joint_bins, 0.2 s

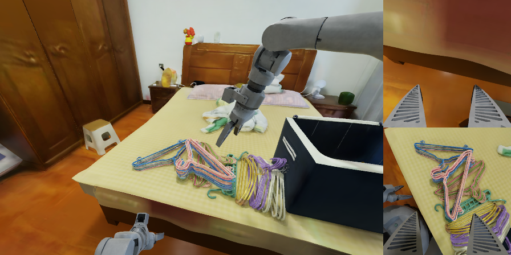R joints 65 -36 -109 -80 97 -73 15, 592 -127 374, 18 21 -96, 70 -71 -3, 119. L joints 68 0 0 -102 0 55 -1, 433 229 -100, 50 -1 -86, -1 -100 0, 119. Base. Camera 42 26 748, 86 0 -50, 1 -100 1

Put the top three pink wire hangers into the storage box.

128 128 128 128 128 128 128 253 128 128 128 128 128 128 128 252 135 130 130
